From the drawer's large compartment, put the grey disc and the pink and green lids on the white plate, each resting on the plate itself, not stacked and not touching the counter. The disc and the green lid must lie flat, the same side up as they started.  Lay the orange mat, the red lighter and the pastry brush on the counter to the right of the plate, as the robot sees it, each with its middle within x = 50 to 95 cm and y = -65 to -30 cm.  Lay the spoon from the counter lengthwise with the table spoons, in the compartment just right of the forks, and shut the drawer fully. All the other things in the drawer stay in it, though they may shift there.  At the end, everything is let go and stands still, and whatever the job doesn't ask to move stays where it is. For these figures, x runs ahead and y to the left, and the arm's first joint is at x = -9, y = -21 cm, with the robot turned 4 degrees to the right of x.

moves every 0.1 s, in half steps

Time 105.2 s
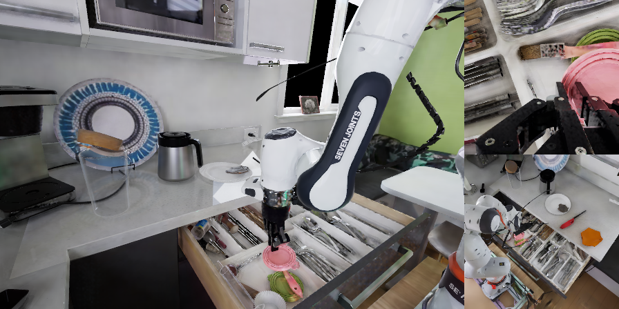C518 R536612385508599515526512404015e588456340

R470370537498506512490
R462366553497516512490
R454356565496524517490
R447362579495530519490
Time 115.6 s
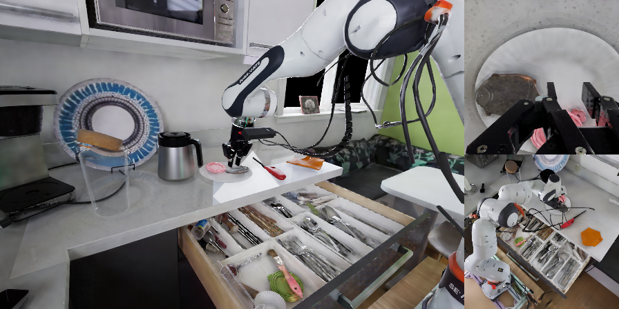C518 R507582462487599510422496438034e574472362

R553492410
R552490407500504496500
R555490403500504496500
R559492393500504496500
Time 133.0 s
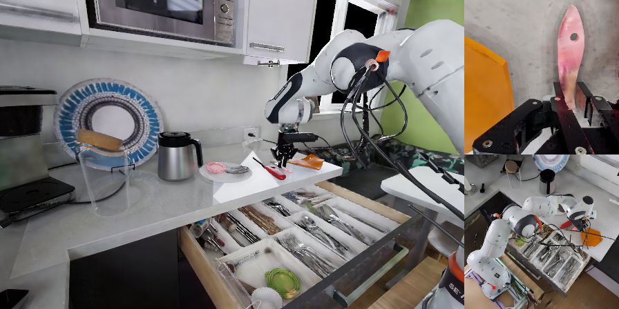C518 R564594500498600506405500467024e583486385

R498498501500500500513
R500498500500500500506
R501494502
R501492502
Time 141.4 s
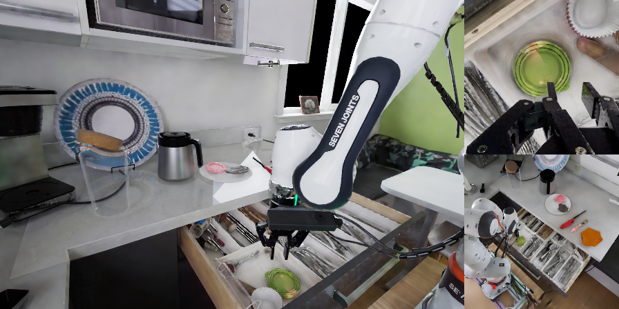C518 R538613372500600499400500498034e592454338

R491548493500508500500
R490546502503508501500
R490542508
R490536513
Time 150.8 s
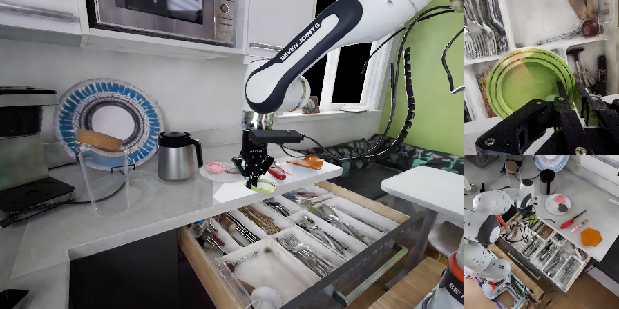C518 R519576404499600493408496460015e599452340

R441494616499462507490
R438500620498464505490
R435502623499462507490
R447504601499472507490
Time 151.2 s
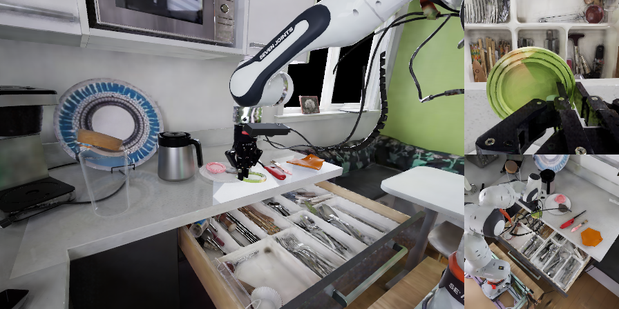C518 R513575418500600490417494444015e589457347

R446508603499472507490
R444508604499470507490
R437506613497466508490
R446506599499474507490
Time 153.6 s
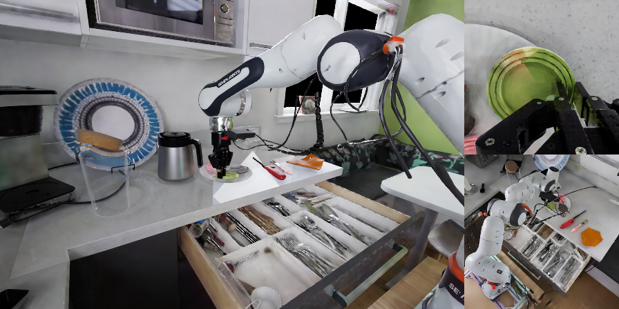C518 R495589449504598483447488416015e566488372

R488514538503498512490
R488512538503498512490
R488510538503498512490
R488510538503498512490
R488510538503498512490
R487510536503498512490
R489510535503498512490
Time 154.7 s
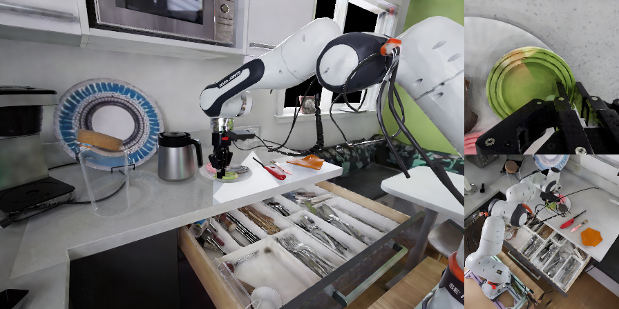C518 R494589451503599483447487416015e566488373

R490506524503498507490
R491506525503498507490
R493506525503498507490
R492508523503498507490
R492508523503498507490
R492508523503498507490
R493508525503498507490
R493506525503500507490
R494506522502500506490
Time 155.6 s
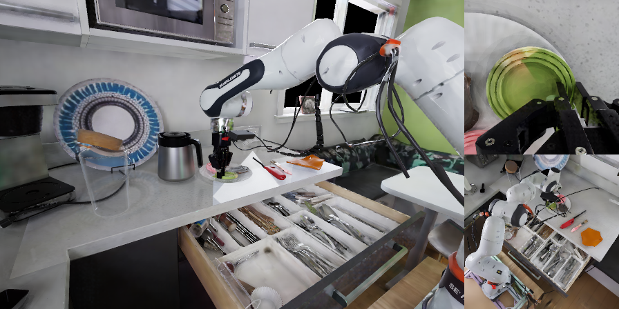C518 R494590452502599484448487416015e566489373

R494506518502500506490
R493504514502498506490
R493504514502498506490
R493504514
R495504515
R495504515
R495504515502500506514
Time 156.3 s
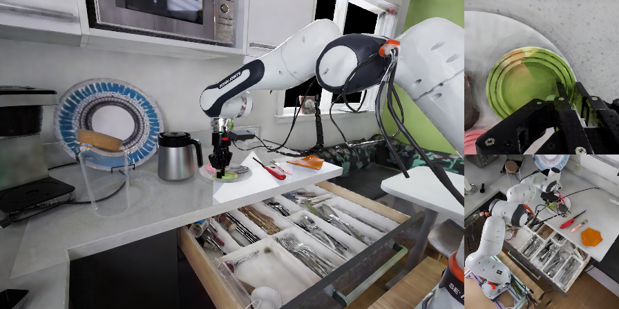C518 R494590452501599484448487416015e566489374

R495504515502500506512
R495504515502500506512
R495504513
R495504513
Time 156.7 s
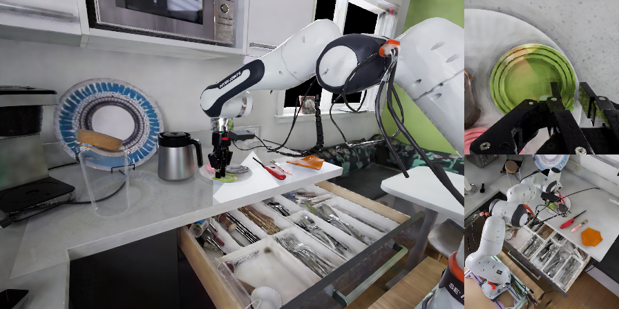C518 R493590453500599485448487416027e567489374

R498504510
R499504507
R498504505
R499504503
R499504503
R499502503
R499502503
R499502503
R499502503
R499502503
hold
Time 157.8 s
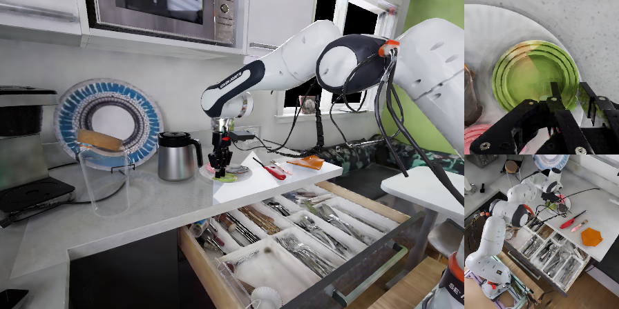C518 R493590453499599485448487415027e567489374

hold
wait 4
R502466495
R503434492
R515430463499504498473
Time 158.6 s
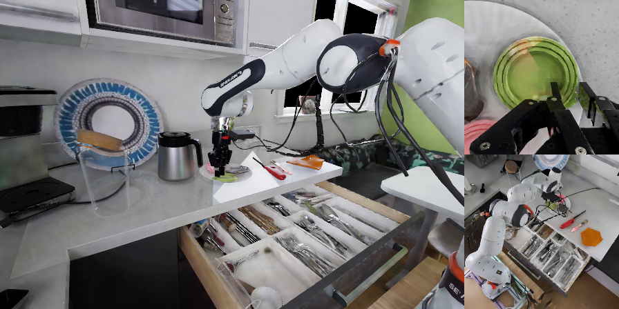C518 R492588454498599486449487415025e567488373

R528436432498506496473
R541454407497508493476
R552476387498512490486
R557492383501512491495
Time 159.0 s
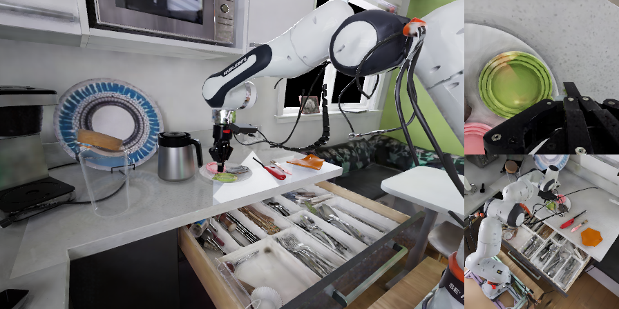C518 R494582445498599484447485417000e570480368

R561500383502514490500
R559500408505510491500
R561498409505510491500
R563498406505512491500
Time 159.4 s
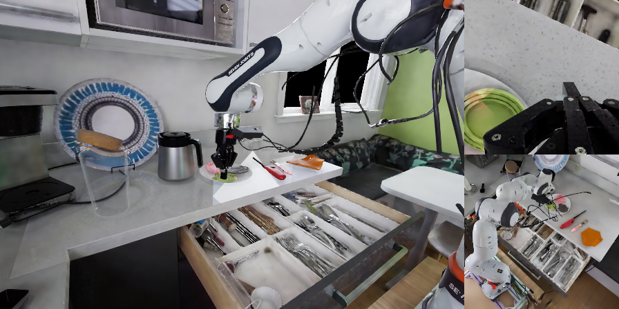C518 R498583433498599484444486419000e574472361

R564498399505512491500
R556496418505510491500
R555496414505510491500
R556496411506510493500
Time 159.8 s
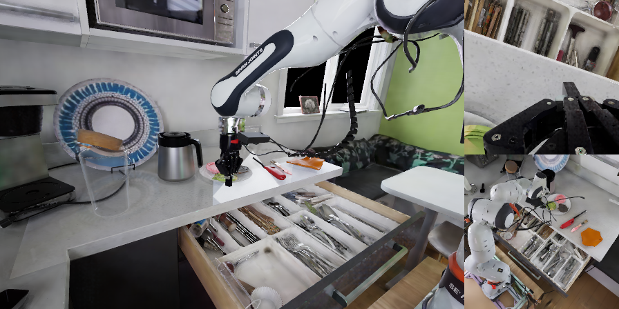C518 R502585421500599484440487421000e578466356

R558498402508512492500
R553496419506510493500
R553494415506510493500
R554494412506510493500
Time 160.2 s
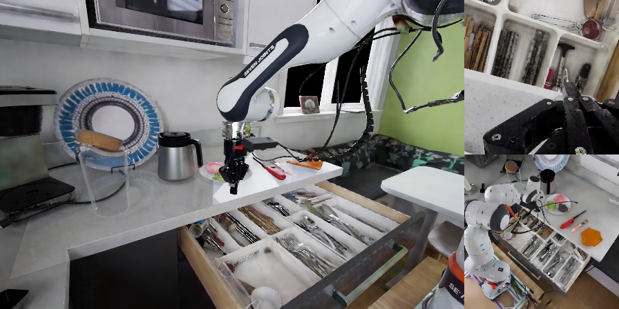C518 R507586410501599484437488423000e583461350

R557498404506512493500
R550496423506510493500
R550496418507510495500
R552496417507510495500
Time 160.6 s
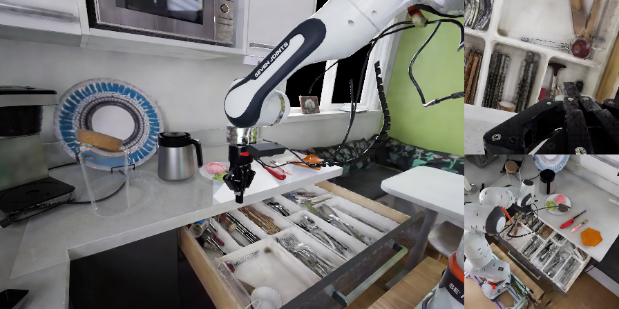C518 R511588399502599484434489426000e588457346

R554498408507510495500
R548494423507508495500
R549494421507510495500
R550494418507510495500
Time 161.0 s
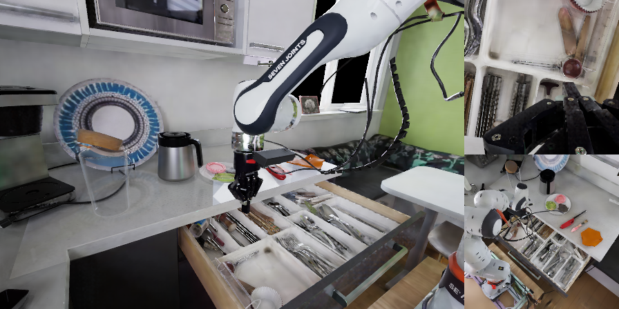C518 R515589388503599485431491428000e593454341

R553498408507512495500
R547496426507508495500
R547496421507508495500
R549496421507510495500
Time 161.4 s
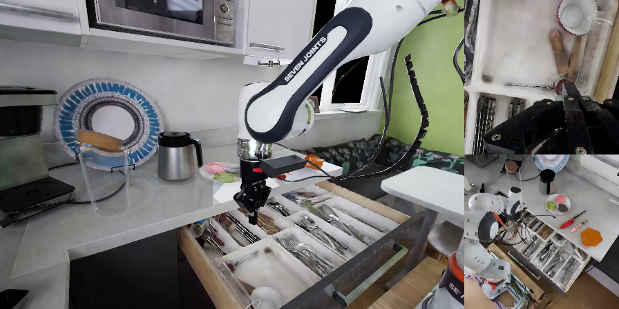C518 R519590378504599485429492430000e597452338

R551498411507512497500
R543496427506510498500
R546496424506508498500
R547496421506510498500
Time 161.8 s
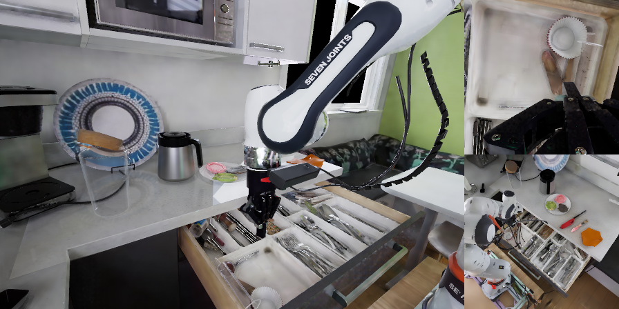C518 R524592366505599485426494433000e602451334

R550498412506512498500
R541496428506510498500
R542496424506510498500
R542496419506510498500
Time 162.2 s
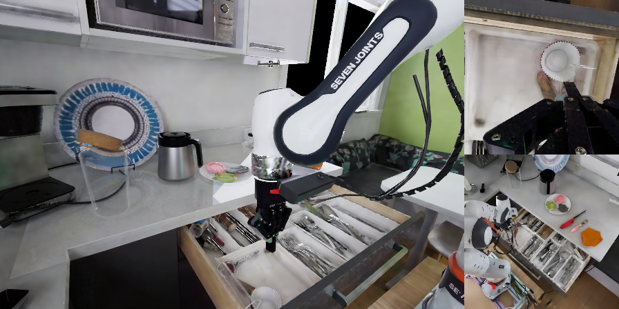C518 R529593355507599486424496435000e606450330

R546498409506512498500
R538496425504510500500
R541496422503512501500
R542498419503512501500
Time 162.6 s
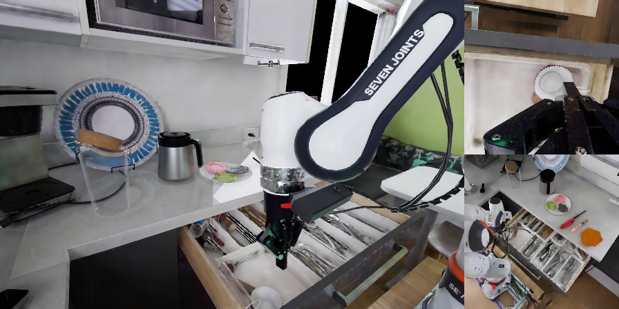C518 R533594344508599487422498437000e611449327

R546500409502514499500
R538498425502512499500
R537512428504512500500
R536524431504512500500
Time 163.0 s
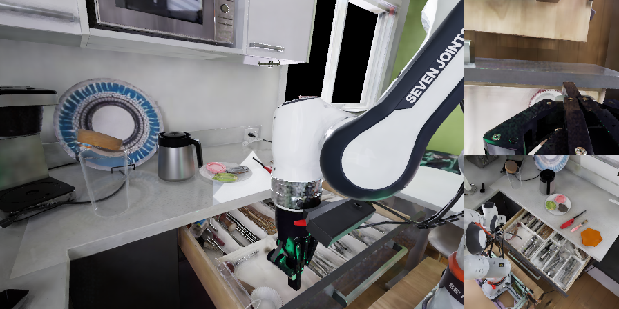C518 R537596334508599488420499440000e614449324

R539538427502512499500
R534558438502510499500
R526570454502508499500
R520576470501506497500
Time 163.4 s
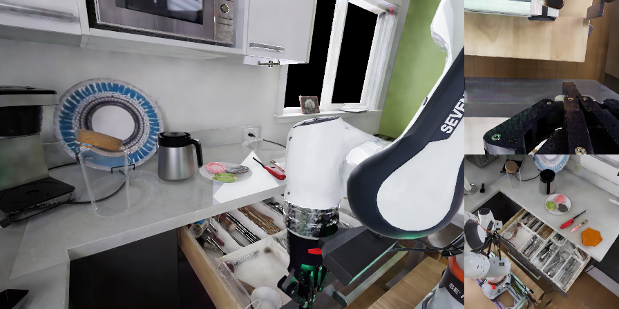C518 R540603326507599488418499442000e610449323

R514560481501506497500
R509552485
R504544490
R502540488
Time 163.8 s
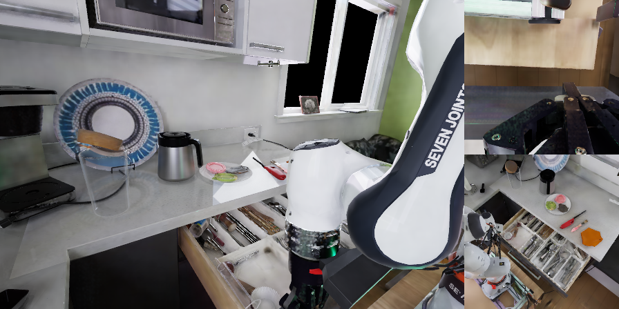C518 R542611325507599489417500444000e600451325

R500534489
R497530488
R495524489
R495522489
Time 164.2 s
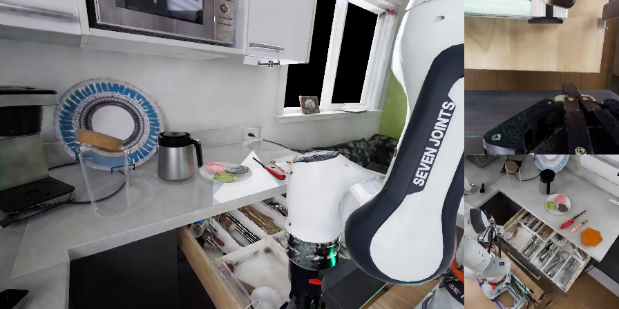C518 R542616325507599489417500445000e594452326

R496520491
R496520491
R496516491
R496510491
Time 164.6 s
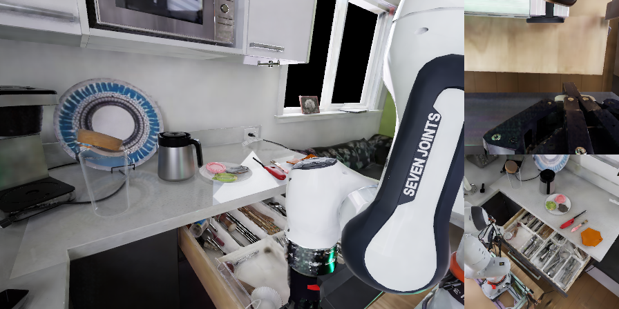C518 R542618325508599489417500445000e590454327

R497504493
R497500493
R497498493
R497498493
R497498493
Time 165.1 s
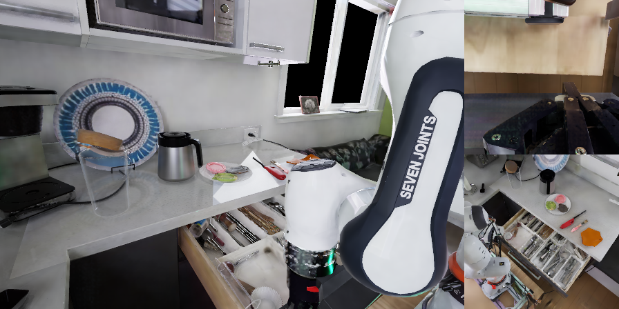C518 R542619325508599489417500445000e589454327

R500498494
R500498494
R500498494
R500498494
R500498494
R500498494
R500498496
hold
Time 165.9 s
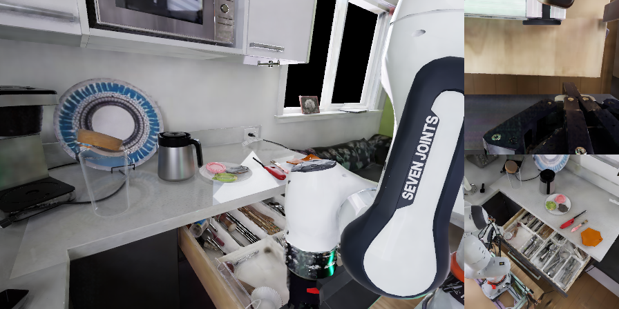C518 R542619324508599489417500444000e589454327

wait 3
R494500511
R489500520
R484500529
R482500534
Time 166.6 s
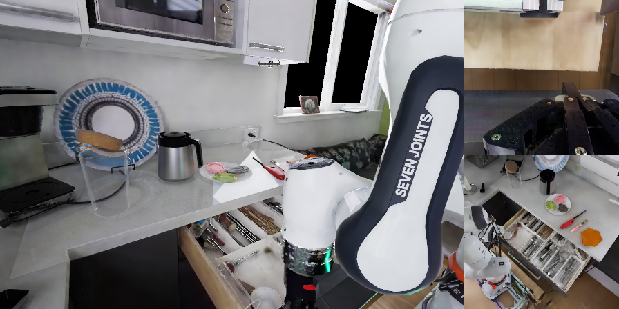C518 R540618325506599489417499445000e588454327

R482502536
R483504537
R480504545
R472504557
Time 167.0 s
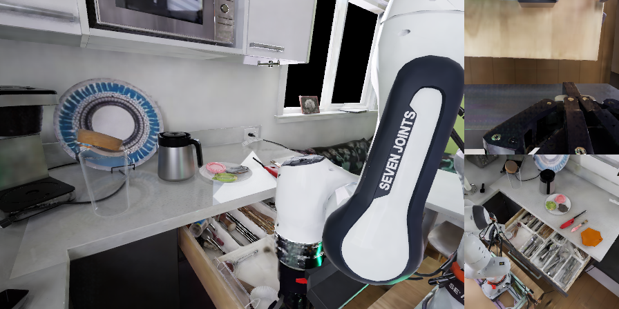C518 R538618328507599488417499445000e588455329

R457504579
R445504597
R436504610503500503500
R431504618507500506500
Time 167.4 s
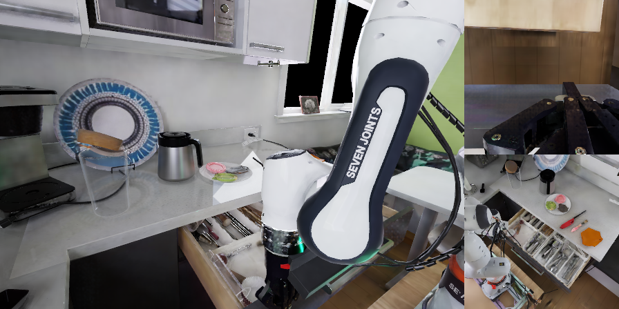C518 R532618337507599488417499445000e585456332

R441504603509500505500
R442506600513498510500
R445506597519498514500
R445508597522498517500
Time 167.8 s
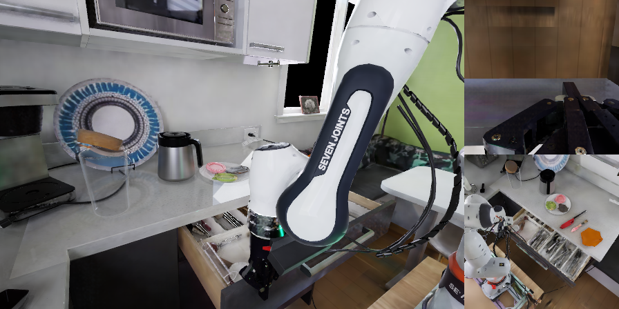C518 R524618349502600494417498444000e582458335

R442508600526498520500
R439508602528500521500
R438506600529502522500
R436506601527502523500
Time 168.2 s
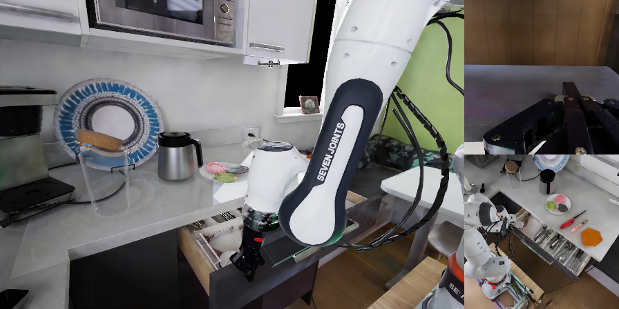C518 R517618360493600505418497442000e578460335

R434506602527502523500
R434506602527502523500
R431504605529502522500
R430504606529500522500
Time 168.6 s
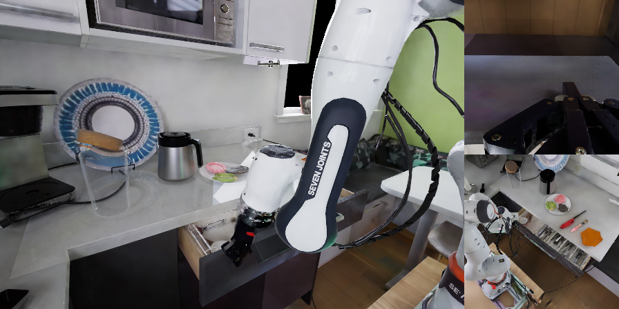C518 R509618374481596518419495442000e570464333

R429504604527500523500
R429504604528500525500
R428504606528500525500
R435504597526500521500
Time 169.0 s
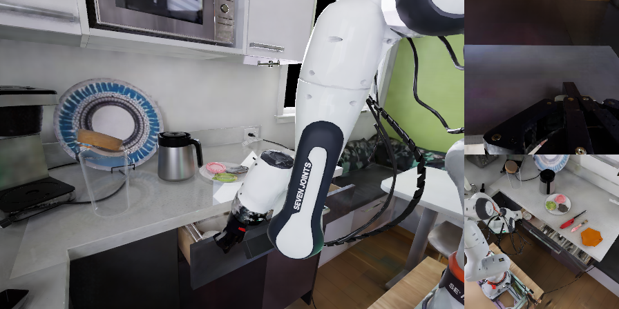C518 R500618386470591530420493440000e562471332

R435504597526502521500
R435502597527502523500
R438504589523500519500
R444504582518500516500
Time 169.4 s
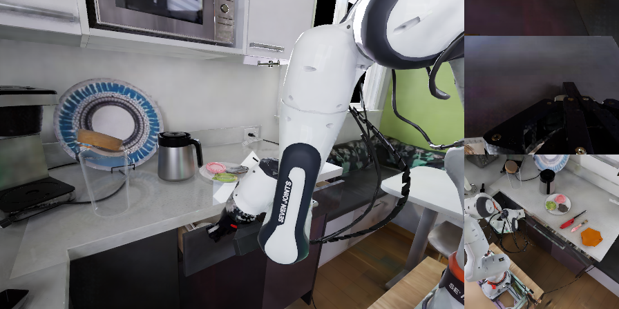C518 R494618396463585538420492440000e555478332

R450504573511500511500
R456504566508500508500
R466504553504500505500
R473504544
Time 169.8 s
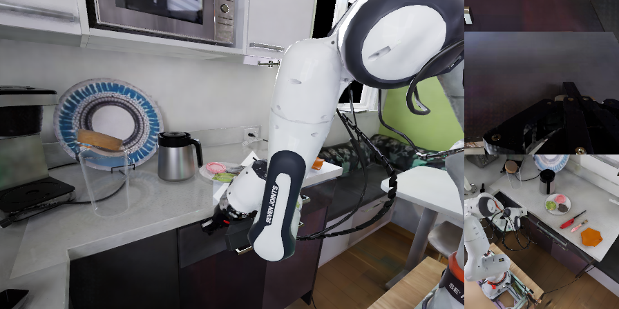C518 R487618405460581543420492440000e552483334

R478506535
R485508530
R486508528
R487510525
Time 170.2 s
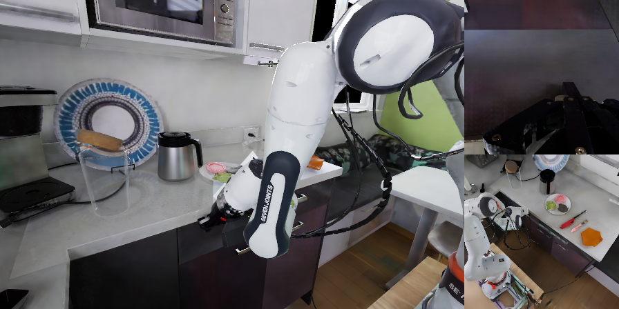C518 R485617408459580544420492440000e551484335

R487510525
R486510528
R486510528
R483508531
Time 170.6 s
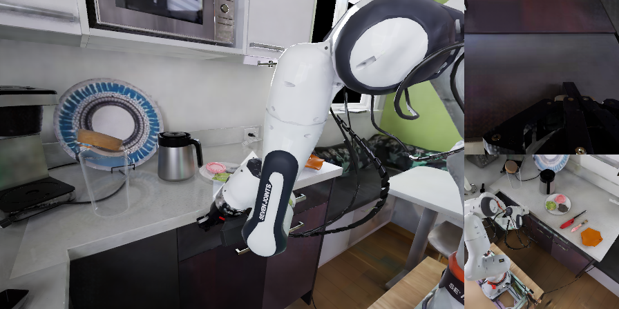C518 R484618409459580543420492440000e551485336

R481506536
R478504542
R478502542
R478500542
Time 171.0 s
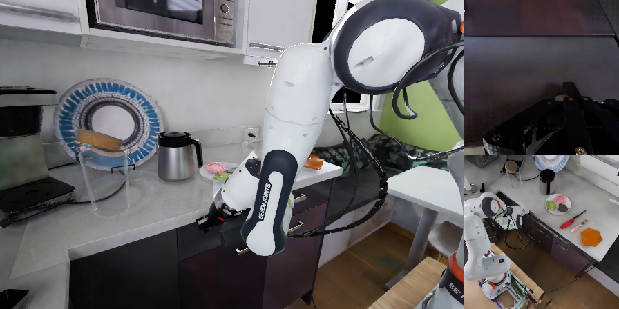C518 R484619408460581542421492440000e551485337

R481498543
R481498543
R481496543
R481496543
R481496543
R481496543
R494490518
R510484492
R525476468
R539468444
R559450423494500496540
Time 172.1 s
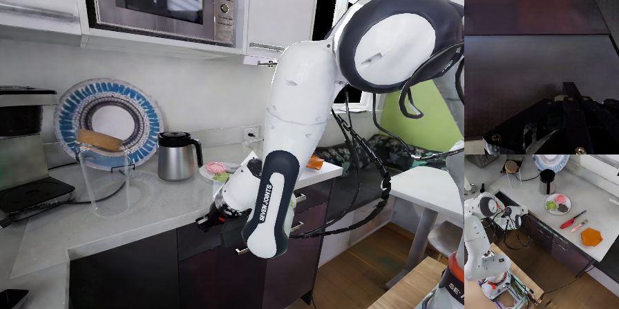C518 R485617406459580543421492440001e552483334

R575436410485500491540
R583412413476500484540
R591394418470500480540
R592380420467500477539
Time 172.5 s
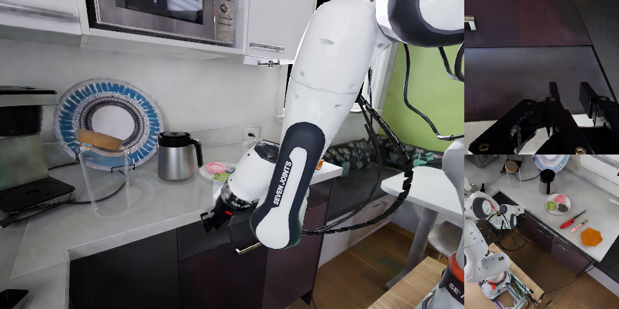C518 R491607396464585538420492441034e563470330

R592374415465498478530
R577410426471496484521
R559452434476496490512
R545490453484496494500
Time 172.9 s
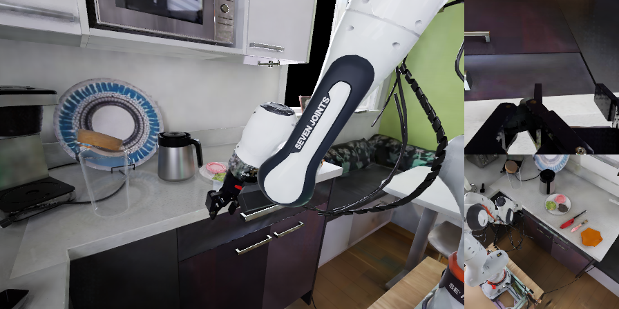C518 R497592390469591529419491442060e582457328

R536506476491498495500
R526508489496498495500
R518506492
R517502493
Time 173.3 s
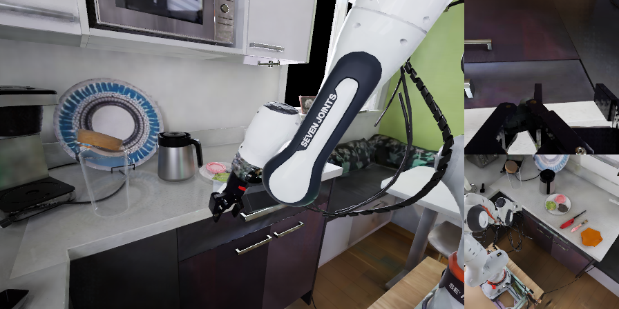C518 R500593387470592527419490442060e584456328

R516502496
R516502496
R516502496
R516502496
R516502496
R516502496
R516502496
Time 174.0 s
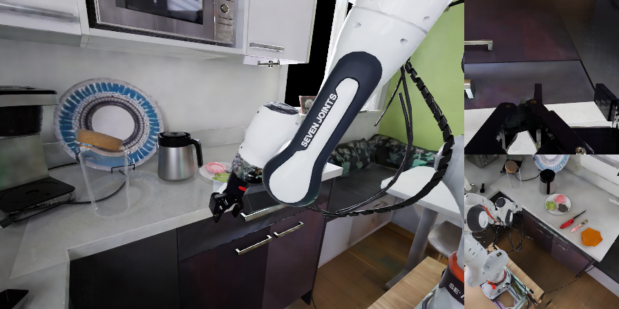C518 R500593387470592527419491442060e584456328

R513500495
R508498494
R505498496
R503498497
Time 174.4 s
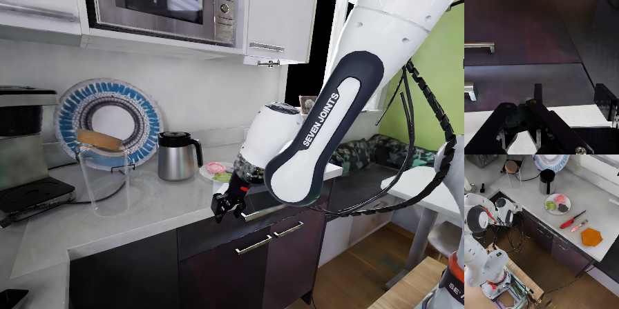C518 R501593387471592526419491442060e585456328

R501498497
hold
hold
hold
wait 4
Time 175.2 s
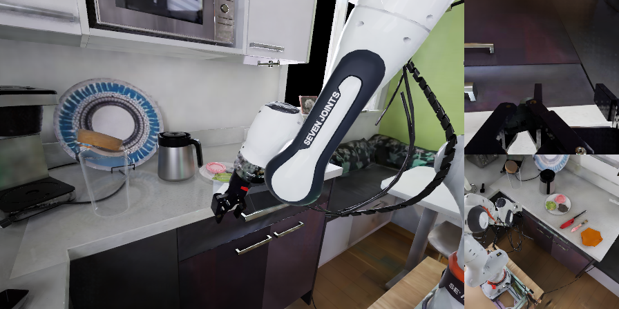C518 R501593386471592525419491441060e586455329

hold
hold
hold
hold
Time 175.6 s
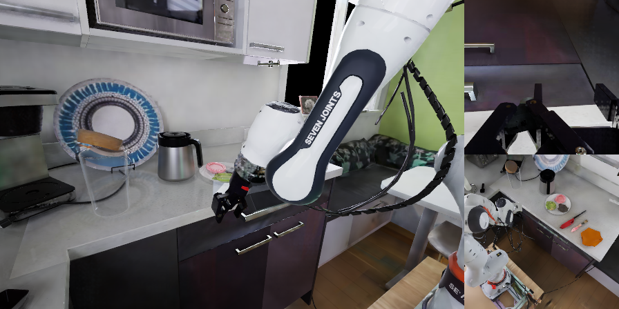C518 R502593387471592525420491441060e586455329

hold
hold
hold
hold
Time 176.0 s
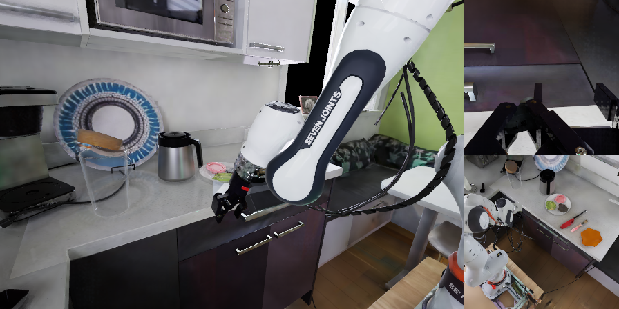C518 R502593386471592525420491441060e586455329

hold
hold
hold
hold
